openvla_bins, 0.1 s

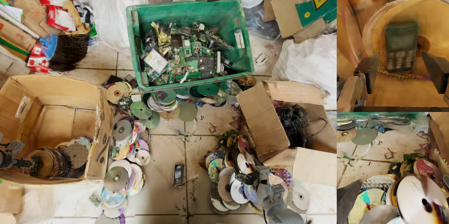R 330 214 969, -18 -51 84, 98 -15 12, 101. L -569 220 930, 9 32 94, 99 8 -12, 55. Camera 1158, 9 -37 -92

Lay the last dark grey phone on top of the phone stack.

128 128 128 128 128 128 255 128 128 130 128 128 128 136
